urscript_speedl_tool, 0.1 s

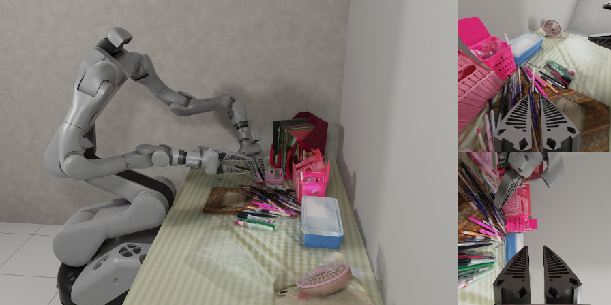R 68 654 1653, 99 13 2, 13 -99 -5, 38. L 136 779 1805, 30 76 -57, -88 -1 -47, 23. Camera 880, 0 34 94, 100 0 0

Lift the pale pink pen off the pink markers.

speedl(in_tool([0.025, 0.011, 0.068, -0.02, 0.06, -0.39]), a=5) # right
rq_move(169) # right
speedl(in_tool([0.020, -0.023, 0.137, 0.04, 0.00, 0.02]), a=5) # left
rq_move(206) # left
